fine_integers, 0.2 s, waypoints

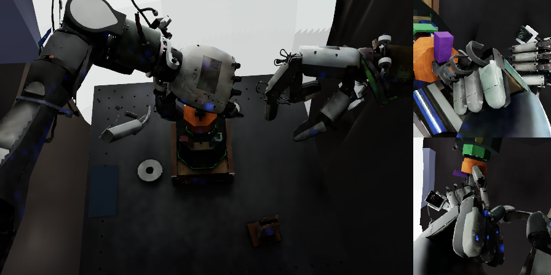R 441 -111 222, -72 70 -4, -68 -71 -17, 34, tips 40 100 67, 43 41 73, 23 74 2, 36 73 -13, 47 71 -29. L 511 12 175, -18 0 -98, -9 -100 1, 55, tips 33 -112 79, 31 -29 82, 25 -73 17, 41 -70 5, 56 -67 -8. Camera 160 47 690, 50 -6 -86, -13 -99 0
44140,-11102,22155,-18146,5584,16234,3387,3984,10050,6713,4254,4096,7269,2275,7418,193,3588,7299,-1293,4725,7086,-2908,51103,1171,17488,31220,-1414,-2791,5470,3318,-11178,7900,3075,-2947,8224,2547,-7317,1679,4071,-6980,476,5629,-6662,-769

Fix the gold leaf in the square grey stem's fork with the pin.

44156,-11125,22134,-18149,5593,16227,4011,3986,10026,6708,4255,4121,7261,2275,7418,192,3588,7299,-1293,4725,7086,-2908,51079,1077,17005,31236,-1439,-2807,1177,3328,-11258,7889,3076,-2951,8223,2547,-7317,1678,4071,-6979,476,5629,-6662,-769
